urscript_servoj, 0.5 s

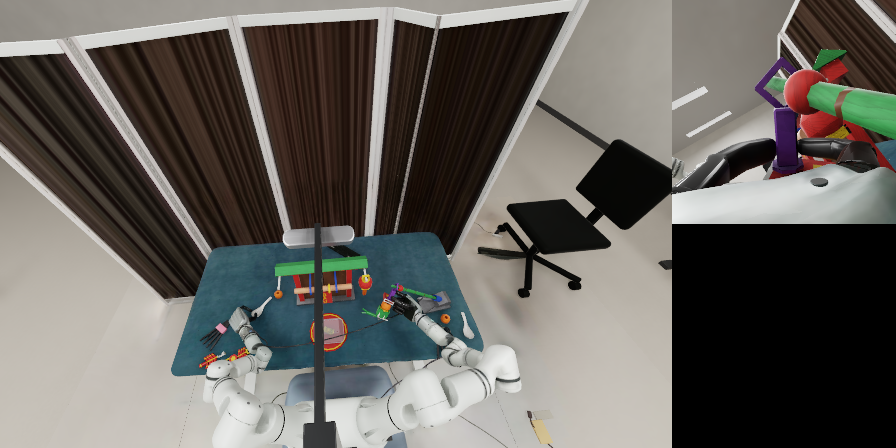R joints 12 -74 30 -80 -116 35 -234, 421 -258 223, 36 80 49, 84 -4 -54, 15, tips 3 106 104, -9 121 136, -14 82 80, -29 82 69, -48 84 66. L joints -35 -105 -25 -59 24 70 11, 484 385 52, 65 -45 -61, 61 79 6, 22, tips -5 98 109, 14 116 136, 14 82 76, 29 81 63, 47 85 58. Camera -106 -20 1255, 69 -2 -73, -7 -100 -4
servoj([0.2008, -1.2974, 0.5221, -1.4007, -2.0288, 0.6052, -4.0871]) # right
rq_move(215) # right
set_thumb([0.003, 0.106, 0.104]) # right
set_index([-0.009, 0.121, 0.136]) # right
set_middle([-0.014, 0.082, 0.080]) # right
set_ring([-0.029, 0.082, 0.069]) # right
set_little([-0.048, 0.084, 0.066]) # right
servoj([-0.6145, -1.8347, -0.4371, -1.0348, 0.4242, 1.2241, 0.1970]) # left
rq_move(196) # left
set_thumb([-0.005, 0.098, 0.109]) # left
set_index([0.014, 0.116, 0.136]) # left
set_middle([0.014, 0.082, 0.076]) # left
set_ring([0.029, 0.081, 0.063]) # left
set_little([0.047, 0.085, 0.058]) # left

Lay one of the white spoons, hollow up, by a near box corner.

servoj([0.0731, -1.4616, 0.6889, -1.4267, -1.9224, 0.5338, -4.4541]) # right
rq_move(255) # right
set_index([-0.009, 0.120, 0.136]) # right
rq_move(183) # left
